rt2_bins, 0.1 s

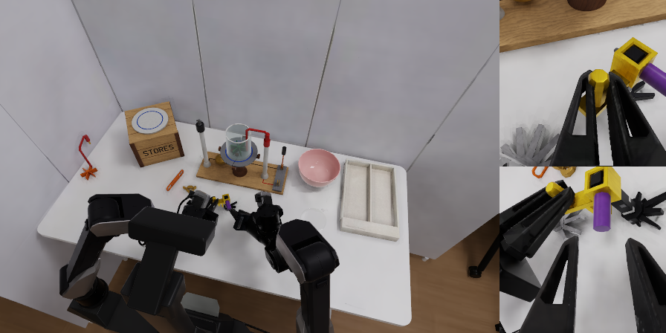R 305 -47 87, 54 73 -41, 42 -66 -63, 29. L 334 39 76, 92 -22 -31, -24 -97 -5, 12. Camera -138 -195 965, 57 14 -81, 24 -97 0

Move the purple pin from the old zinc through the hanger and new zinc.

0 128 128 129 128 128 128 178 128 127 128 129 128 127 255
